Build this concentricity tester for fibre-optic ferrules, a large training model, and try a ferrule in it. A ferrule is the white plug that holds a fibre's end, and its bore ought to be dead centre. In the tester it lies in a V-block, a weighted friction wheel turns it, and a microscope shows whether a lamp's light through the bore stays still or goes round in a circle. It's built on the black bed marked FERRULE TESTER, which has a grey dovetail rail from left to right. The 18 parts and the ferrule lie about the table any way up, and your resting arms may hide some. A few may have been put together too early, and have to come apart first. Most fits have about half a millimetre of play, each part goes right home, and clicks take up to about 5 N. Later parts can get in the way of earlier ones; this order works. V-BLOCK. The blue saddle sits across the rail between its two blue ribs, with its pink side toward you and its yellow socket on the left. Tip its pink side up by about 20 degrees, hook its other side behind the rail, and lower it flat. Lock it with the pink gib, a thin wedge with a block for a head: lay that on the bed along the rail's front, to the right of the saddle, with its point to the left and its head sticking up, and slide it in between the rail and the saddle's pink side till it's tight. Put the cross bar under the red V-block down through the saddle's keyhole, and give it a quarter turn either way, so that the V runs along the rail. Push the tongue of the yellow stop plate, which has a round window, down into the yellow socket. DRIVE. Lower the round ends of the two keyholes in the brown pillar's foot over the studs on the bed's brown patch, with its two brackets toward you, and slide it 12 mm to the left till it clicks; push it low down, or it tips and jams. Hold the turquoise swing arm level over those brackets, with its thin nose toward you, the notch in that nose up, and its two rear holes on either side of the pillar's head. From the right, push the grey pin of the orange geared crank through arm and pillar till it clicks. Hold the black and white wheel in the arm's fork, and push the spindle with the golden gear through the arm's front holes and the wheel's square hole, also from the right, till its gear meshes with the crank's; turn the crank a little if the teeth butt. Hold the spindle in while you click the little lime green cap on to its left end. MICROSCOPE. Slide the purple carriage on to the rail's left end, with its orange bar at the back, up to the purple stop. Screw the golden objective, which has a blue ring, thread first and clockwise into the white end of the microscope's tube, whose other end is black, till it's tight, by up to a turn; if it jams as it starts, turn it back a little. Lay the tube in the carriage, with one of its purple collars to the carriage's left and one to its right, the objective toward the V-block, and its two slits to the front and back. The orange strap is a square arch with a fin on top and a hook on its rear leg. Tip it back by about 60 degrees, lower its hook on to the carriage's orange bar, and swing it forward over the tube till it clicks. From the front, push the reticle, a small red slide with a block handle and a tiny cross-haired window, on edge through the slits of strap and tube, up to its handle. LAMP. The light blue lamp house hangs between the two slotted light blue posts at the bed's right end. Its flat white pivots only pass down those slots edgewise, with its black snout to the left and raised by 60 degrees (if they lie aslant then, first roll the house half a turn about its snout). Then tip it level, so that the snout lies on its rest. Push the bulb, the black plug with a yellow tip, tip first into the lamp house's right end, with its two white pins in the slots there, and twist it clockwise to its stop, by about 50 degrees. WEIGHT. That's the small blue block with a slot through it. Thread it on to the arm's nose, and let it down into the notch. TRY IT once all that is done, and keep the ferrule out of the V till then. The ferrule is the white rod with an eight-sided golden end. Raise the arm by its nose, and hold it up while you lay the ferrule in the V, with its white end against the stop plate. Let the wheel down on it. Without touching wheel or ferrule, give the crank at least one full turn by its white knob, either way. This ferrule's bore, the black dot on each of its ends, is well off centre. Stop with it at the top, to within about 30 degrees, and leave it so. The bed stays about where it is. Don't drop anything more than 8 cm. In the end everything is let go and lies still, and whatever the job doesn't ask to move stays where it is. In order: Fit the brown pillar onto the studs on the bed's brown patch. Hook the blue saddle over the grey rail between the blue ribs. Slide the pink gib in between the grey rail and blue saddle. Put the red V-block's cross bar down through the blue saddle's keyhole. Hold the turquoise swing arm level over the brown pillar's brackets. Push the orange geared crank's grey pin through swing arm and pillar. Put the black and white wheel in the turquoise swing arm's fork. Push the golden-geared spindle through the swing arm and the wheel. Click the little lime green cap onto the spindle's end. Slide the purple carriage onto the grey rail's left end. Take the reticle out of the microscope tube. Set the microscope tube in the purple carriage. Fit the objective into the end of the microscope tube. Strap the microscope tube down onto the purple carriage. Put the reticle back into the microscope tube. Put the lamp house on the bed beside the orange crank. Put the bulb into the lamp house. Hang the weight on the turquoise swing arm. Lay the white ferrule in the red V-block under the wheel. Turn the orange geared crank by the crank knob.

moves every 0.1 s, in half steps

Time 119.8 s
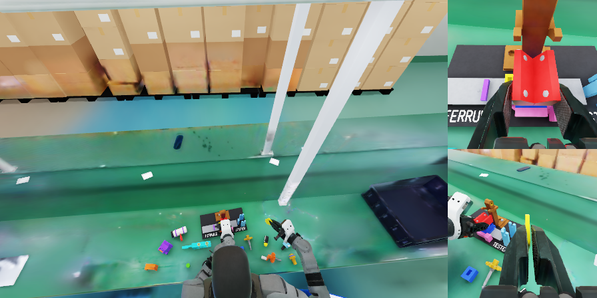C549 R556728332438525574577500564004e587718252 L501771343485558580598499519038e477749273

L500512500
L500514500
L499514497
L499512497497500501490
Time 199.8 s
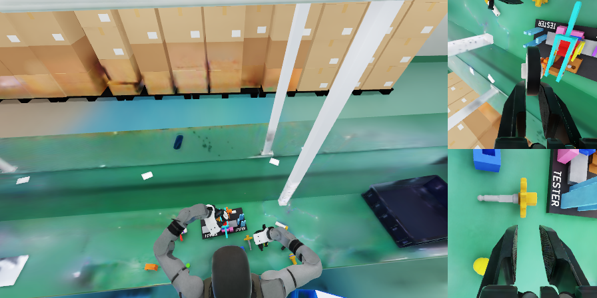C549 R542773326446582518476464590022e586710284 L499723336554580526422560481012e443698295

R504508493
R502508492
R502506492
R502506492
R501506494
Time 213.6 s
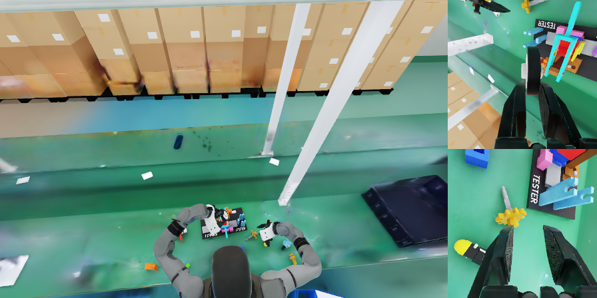C549 R547766331437575518470454584030e585711284 L499723336554580526422560481012e443698295

R518518501499482481500
R515518501499482481500
R515514501499486486500
R512512502499486486500
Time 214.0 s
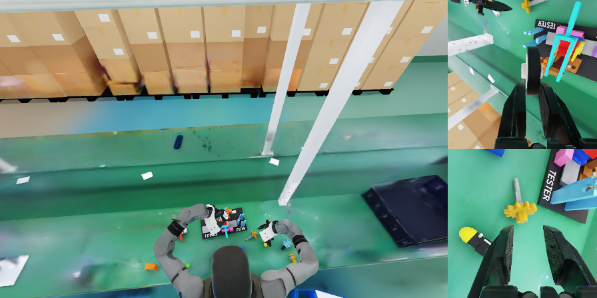C549 R548768330442581511457459580030e584712287 L499723336554580526422560481012e443698295

R511512506500486487500
R510514507500484484500
R510512507500484484500
R509508505499490488500
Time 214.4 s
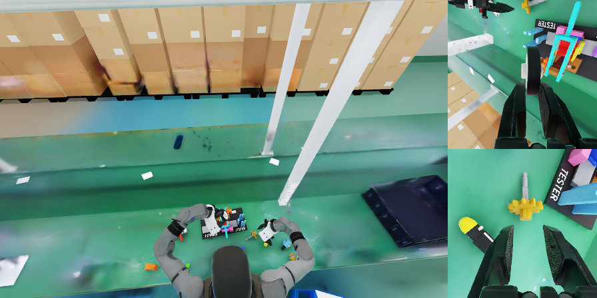C549 R549770330448585505445463575030e582713290 L499723336554580526422560481012e443698295

R508504502501496494500
R504500505
R503498506
R503498506
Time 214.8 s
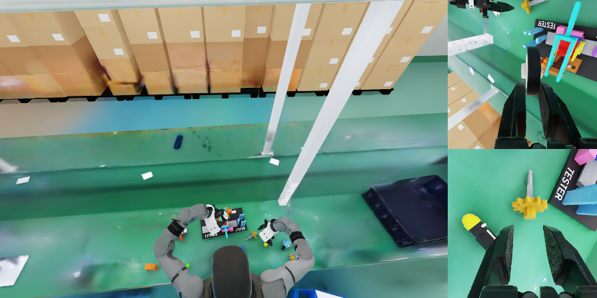C549 R550771330450586504443464574030e581713290 L499723336554580526422560481012e443698295

R502498505
R502496505
R500496504
R500498504
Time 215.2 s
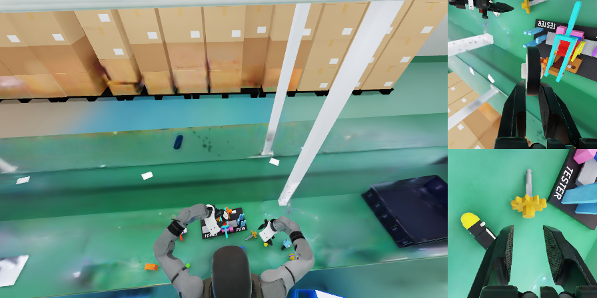C549 R550771330450586504444464574030e581713290 L499723336554580526422560481012e443698295

hold
hold
hold
hold
R492514502499502502500
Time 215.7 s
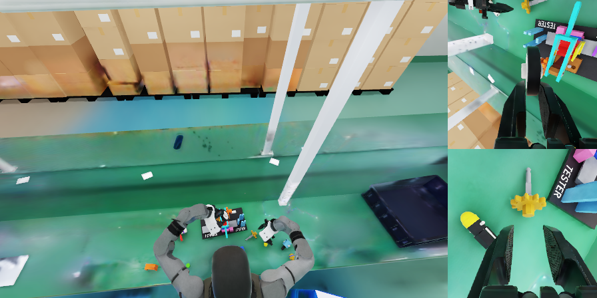C549 R550771331450586505444464575030e581714290 L499723336554580526422560481012e443698295

R486526506
R489524503
R496526500
R494522499
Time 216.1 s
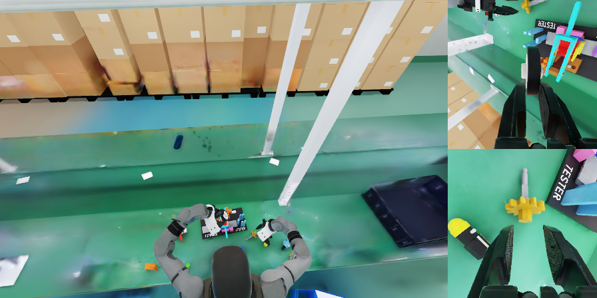C549 R547774332449586505445463575030e580716292 L499723336554580526422560481012e443698295

R492524498
R496518498
R497516496
R497516496
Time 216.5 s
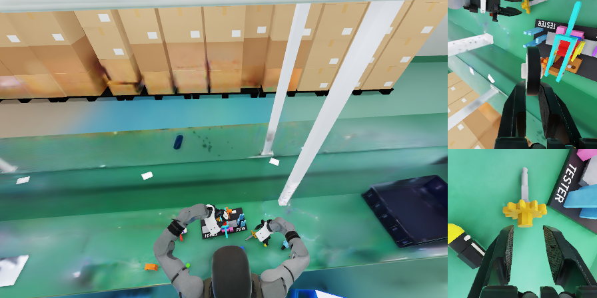C549 R546777332449586506445463575030e579718292 L499723336554580526422560481012e443698295

R497516496
R497518496
R497518496
R497516496
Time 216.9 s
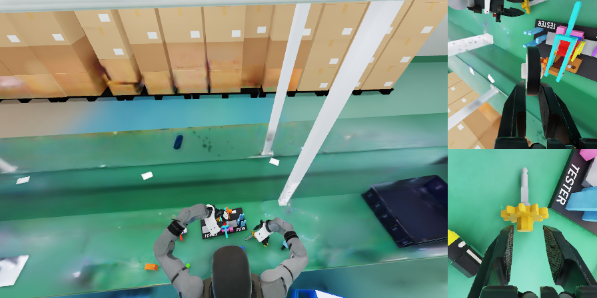C549 R544779332449586506446463575030e578719293 L499723336554580526422560481012e443698295

R500510496496500498470
R503506495496500498470
R501504494498498499483
R500504496498498499485
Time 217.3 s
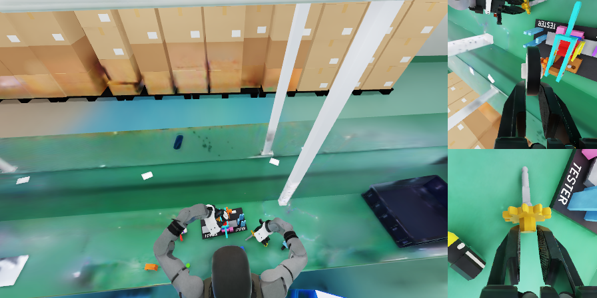C549 R544779332449586505446463575016e577719293 L499723336554580526422560481012e443698295

R500504496499498497485
R502504496499498497485
R502504496
R502504496
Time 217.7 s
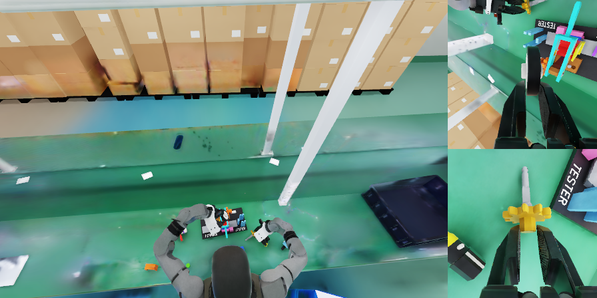C549 R544779332449586505445463575016e577719293 L499723336554580526422560481012e443698295

R502504496
R502502496
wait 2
R500486500499502502490 L505520503492504511490
R498470504 L512540507484506525490
R496446507504502505490 L513550509481506535490
R488426514510500510490 L503552511483504541490
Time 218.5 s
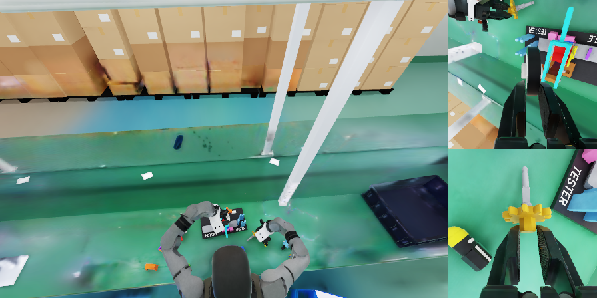C549 R545775331451587504444465575016e579717292 L502728336544588517414547480012e450698300

R479412523523498521490 L495546513488502543490
R469408529530496530490 L494542515491502545490
R475430525525498525490 L491528513496500532490e538476514
R478432524527500526490 L490528515500498534490e537474511
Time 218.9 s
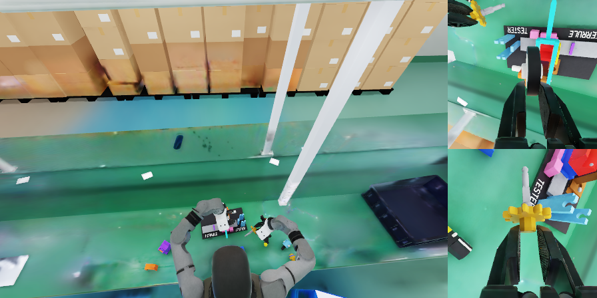C549 R542764334441580513447450569016e582712289 L502734338523596514405525481012e459696304

R480428525532502529490 L487532516501496537490
R482422529536506535490 L490536519499496540490
R481426531537506536490 L481530526503494540490
R483438527536508538490 L481526524505494528490
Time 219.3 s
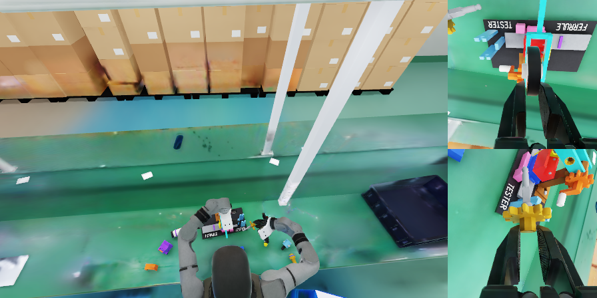C549 R540755337429565528460431560016e584711286 L502739341504599514402506480012e467694306

R485446524536510540490 L484526517506496519490e520490501
R481458519533510540490 L488518509504498509490e510484499
R477466517532508542490 L493512505502498505490
R469478520533508540490 L495506502
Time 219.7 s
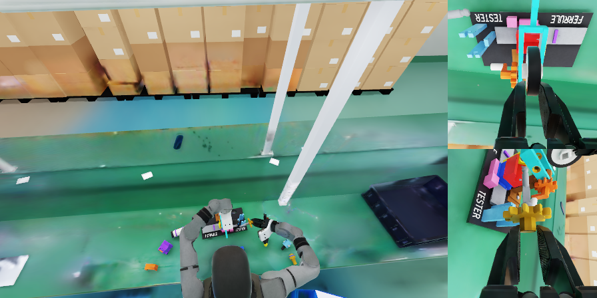C549 R536751339418541540481415549016e584715284 L501742342498599516402501480012e469693306

R465488522534508539490 L495502502
R464498533537510529490 L496500503
R466502538539512521490 L496498503
R483502532528512511490 Le506484497
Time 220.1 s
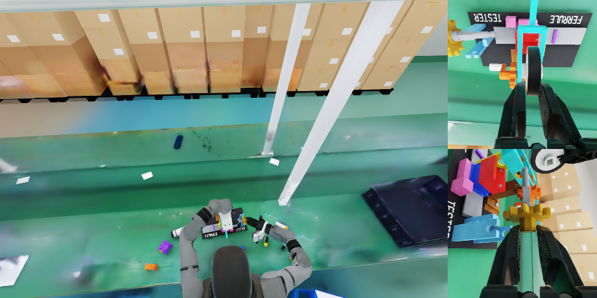C549 R528753342415519549497405532016e580724285 L501742342497599516402501480012e469692306

R489498528525510504490 Le508482498
R491496529523510503490 L496502500
R490494522519508503490 L496506498
R493494521514506503490
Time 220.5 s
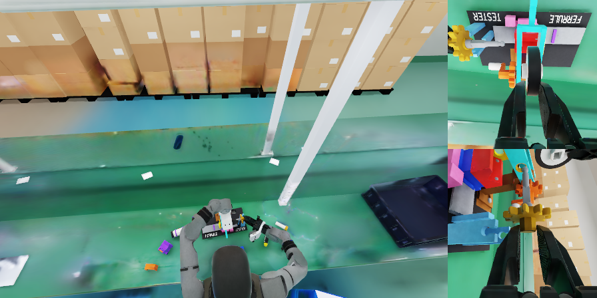C549 R526755345417513554499403523016e578727286 L500742342497599516402500479012e469691306

R494494520512504504490
R491496516508504502490
R495498513505502503490
R494496511 Le508488498
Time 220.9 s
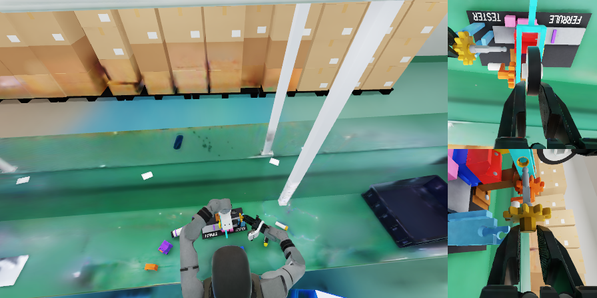C549 R525756347418512555499402520016e576729287 L500742342497599516402501479012e469690306

R493498510 Le508486498
R493498510
R493498510 L501504498
R493498510
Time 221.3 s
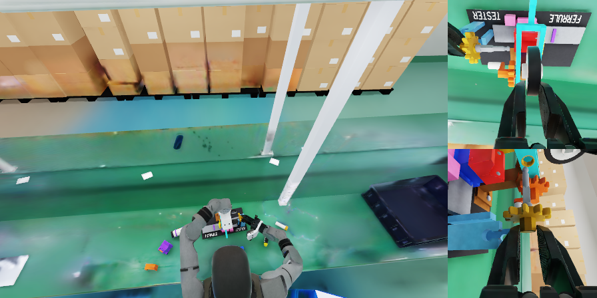C549 R524758348417512555499402520016e574729288 L500741342497599516402500479012e470689305

R496494507
R496490507
R498490504
R498490504
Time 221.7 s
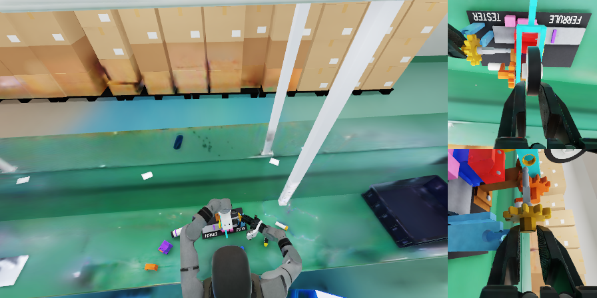C549 R524758349417511555500402519016e574730289 L500742342497599516402500479012e470689305

R498490504
R498490504
R498490504
R498490504
R498492504
R500494504
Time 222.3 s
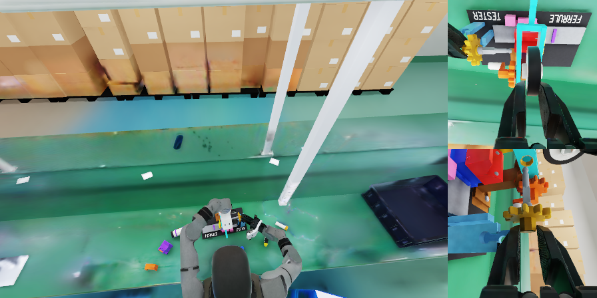C549 R523757349417510555500402519016e574730289 L500742343497599516402500479012e470689305

R501496503
hold
hold
hold
L501510498
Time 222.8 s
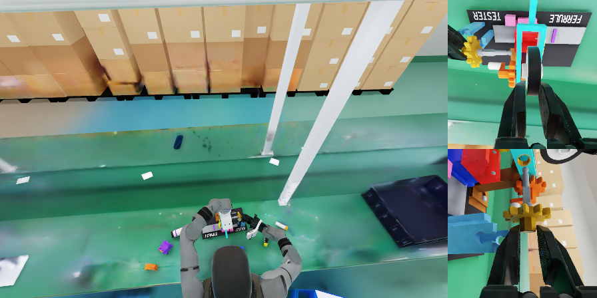C549 R523757349417509555501402518016e574730289 L500742343497599516402501479012e470689305

L501518498
L501518498
L497520501
L497520501
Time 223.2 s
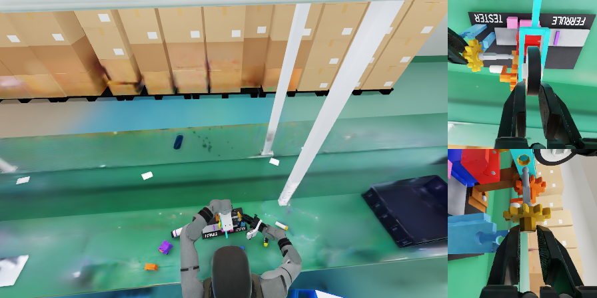C549 R523757349417509555501402518016e574730289 L501744342498599516402501479012e470689306

L496522500
L496516500
L496514498
L496514500
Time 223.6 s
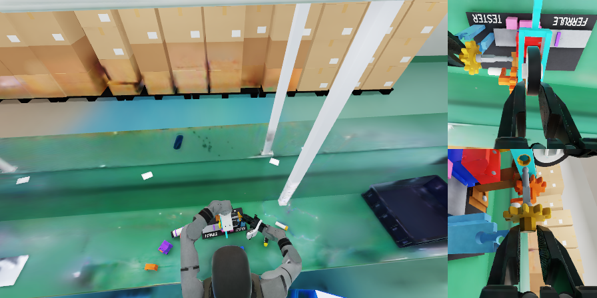C549 R523757349417509555501402518016e574730289 L501746342498599516402501479012e470690306

L498518499
L498518499
L498514499
L496510500
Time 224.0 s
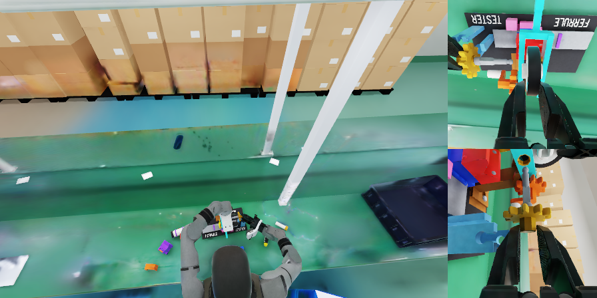C549 R523757349417509555501402518016e574730289 L501748342498599516402501479012e470691306

L496508500
L496506500
L496506498
L496504498
L498504499
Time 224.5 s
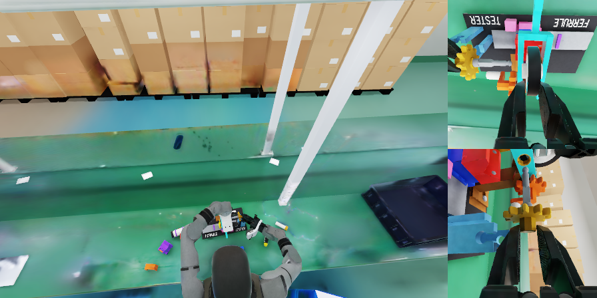C549 R523757349417509556501402518016e574730289 L501748342498599516402501479012e470691306

hold
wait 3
L497502501
L497504501499500502490
L498504499
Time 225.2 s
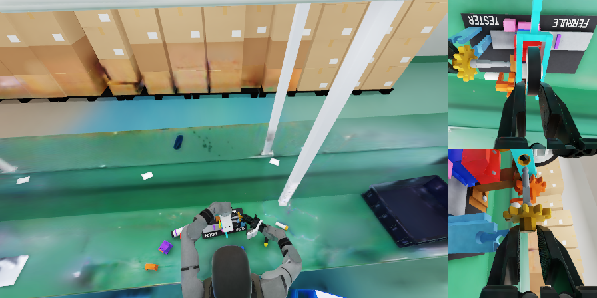C549 R523757349417509556501402518016e574730289 L501749342497599516402500479012e470692306

hold
L499504497
L499506497
L499508497
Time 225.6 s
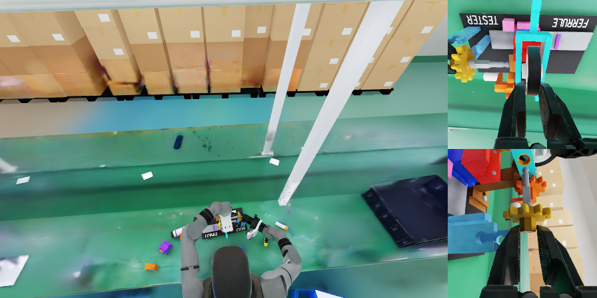C549 R523757349417509556501402518016e574730289 L500749342497599516402500479012e470692306

L500510500
L501514498
L500514500
L500512500
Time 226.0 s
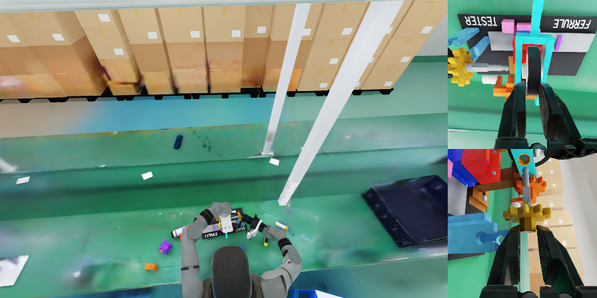C549 R523757349417509556501402518016e574730289 L500752342497599515402500479012e471693306

L500510500
L500510500
L500512500
L500514500
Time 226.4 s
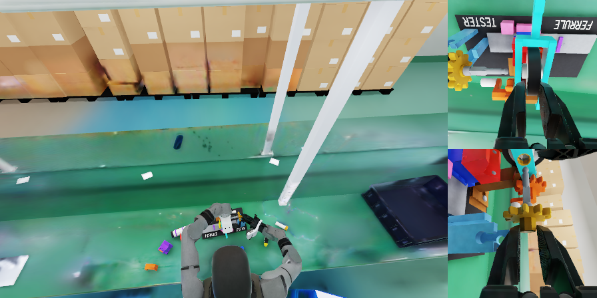C549 R523757349417509556501402518016e574730289 L500753342497599515402500479012e471694307

L500510500
L500506500
hold
hold
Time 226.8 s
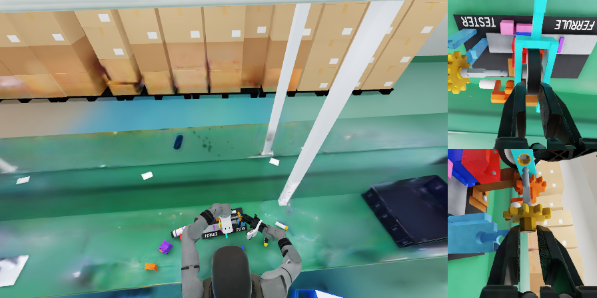C549 R523757349417509556501402518016e574730289 L500754342497599516402500479012e471695307

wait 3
L500498500
L500494500
L500494500
L502494501
L501494503
L501494503
L501496503
L502496501
L502496501
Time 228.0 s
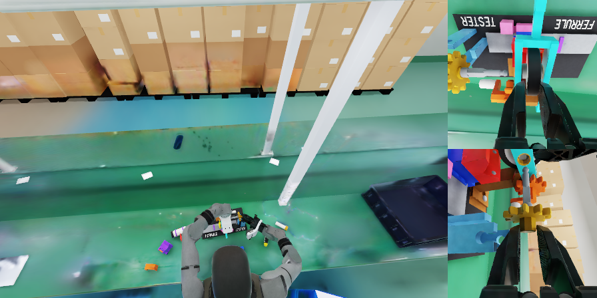C549 R523757349417509556501402518016e574730289 L500754342496599516402500479012e471695307

L502496501
hold
hold
R496500498501502498490
R491500495
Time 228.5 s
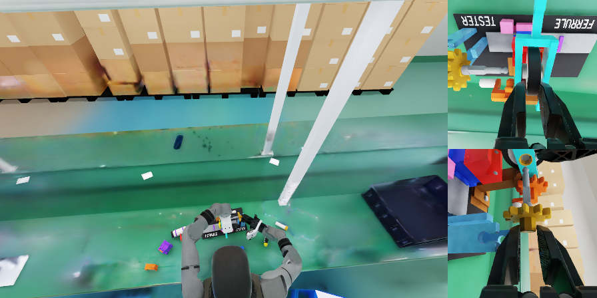C549 R523758349418510556500402519016e574730288 L500754342496599516402500479012e471694307

R488496496502502496490
R489494499
R494494499
R497496501
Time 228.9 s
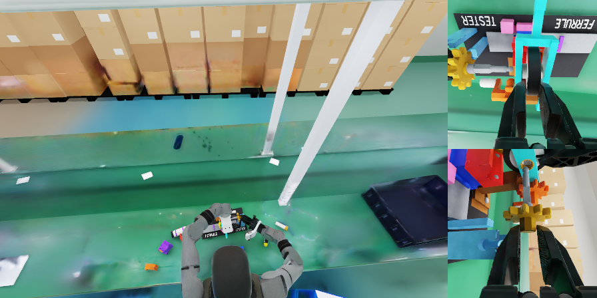C549 R522757348418511556499402518016e575730287 L500754342497599516402500479012e471694307

R499496502
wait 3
R496498500
R494498499
R489498499
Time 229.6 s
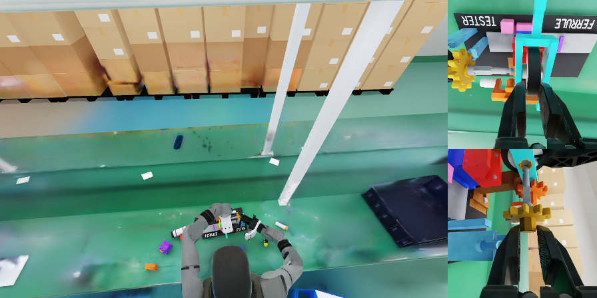C549 R521757348418511557499402518016e575730287 L500754342497599516402500479012e471694307

R486500497
R484502496
R483500493
R485500494
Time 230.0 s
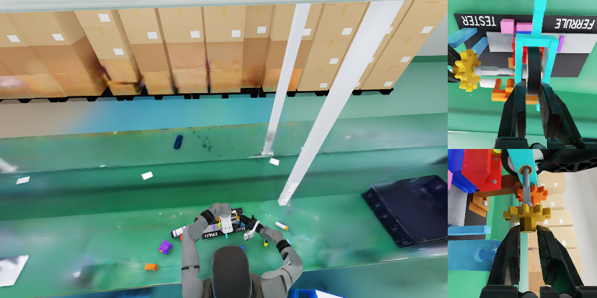C549 R520757348418511557499402518016e574731287 L500754342497599516402500479012e471694307

R485500494
R484500496
R484500496
R484500496
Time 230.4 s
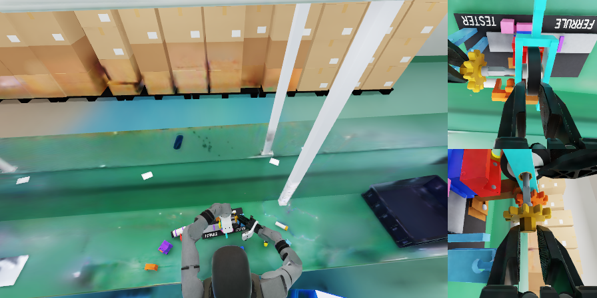C549 R517757348418511557499402518016e574731286 L500754342497599516402500479012e471694307

R485502494
R485502494
R485500494
R482500495
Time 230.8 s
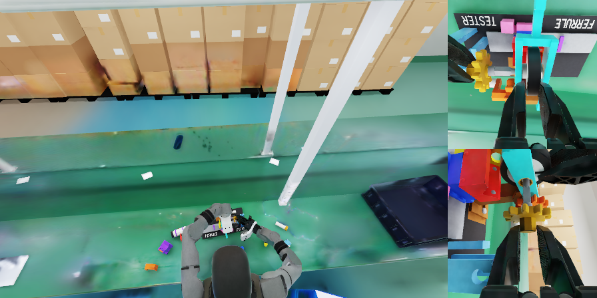C549 R516757347418511557499402518016e573732286 L500754342497599516402500479012e471694307

R485502494
R482502495
R483502493
R483500493
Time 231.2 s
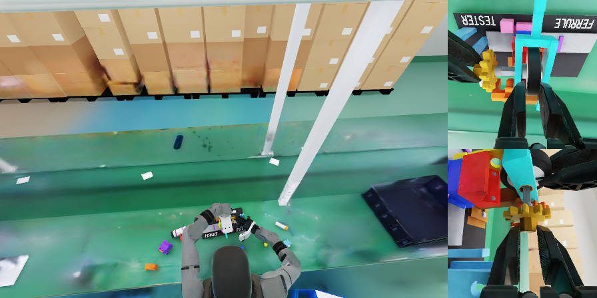C549 R514757347419511557499402518016e573733286 L500754343496599516402500479012e471694307

R484500491
R482498491501496503490
R486498492
R489500492
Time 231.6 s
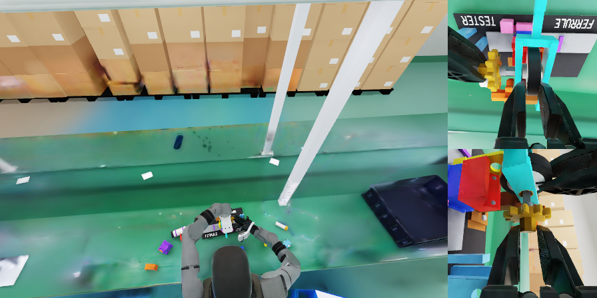C549 R513757346418511557500402518016e573733286 L500754342496599516402500479012e471694307

R491498495
R491498495
R491498495
R491498495
R494498494
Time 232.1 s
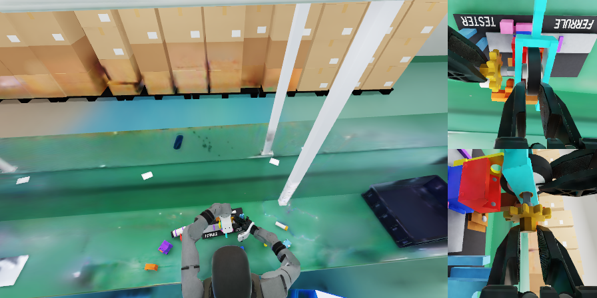C549 R512757346418511557500402518016e572733286 L500754342496599516402499480012e471694307

R494498494
R496498495
R496498495
R496498495
R495498497
R497498496
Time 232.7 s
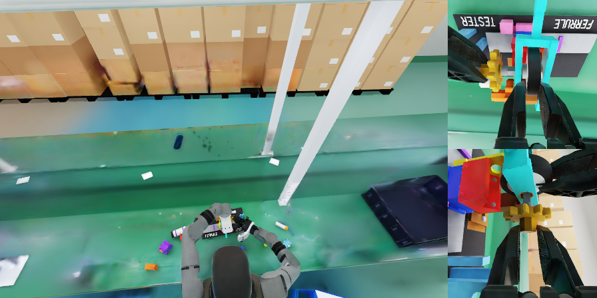C549 R512757346418510557500402518016e572733286 L500754342496599516402499480012e471694307

R497500496
R496498498
R496500498
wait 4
L500500500501498498514
L500500500501498498511
L500500500500500500508
R508502506 L496500500
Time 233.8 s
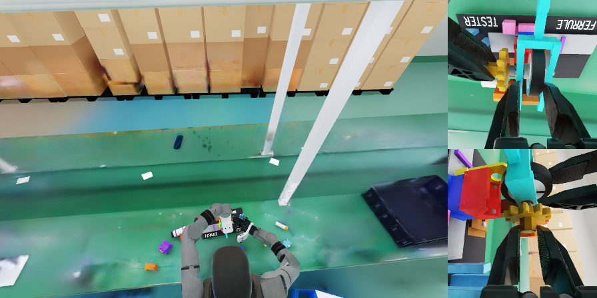C549 R511757345417509555501402518016e572734286 L501754342497599516402501479022e471694307

R508500506 L496500500
R508502506
R508502506 L499488497
R508502506 L500474496
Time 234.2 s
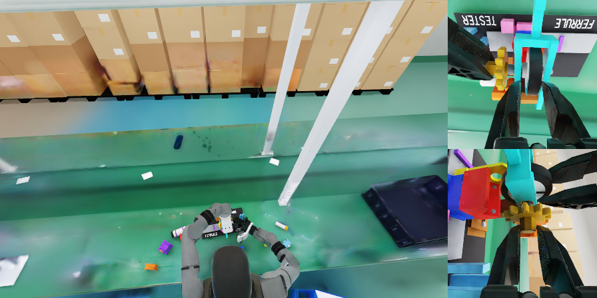C549 R511757345417510555500402518016e572734286 L500753342496599516402500479022e471694307

R506502506 L501464494
R506502506 L504462493
R505500503 L504476493
R504500502 L503488495
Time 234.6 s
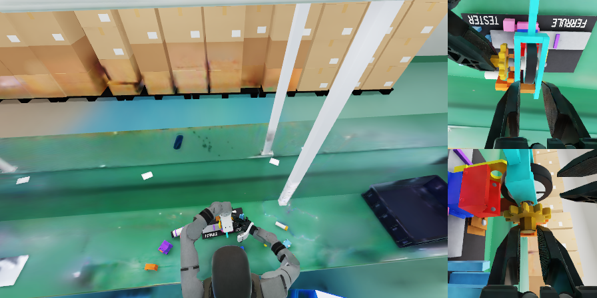C549 R511757345417510555500402518016e572734286 L501748342496599516402500479022e470691306

L501496498
hold
hold
L502496501
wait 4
R501500503492498498490
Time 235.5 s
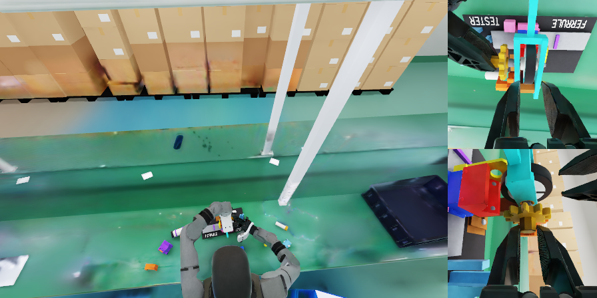C549 R511757346417510555500402518016e572733286 L501747341497599516402500479022e470691306

R501500503483496498490
R502500505480494496490
R502500505477494497490
R496500503485496499490
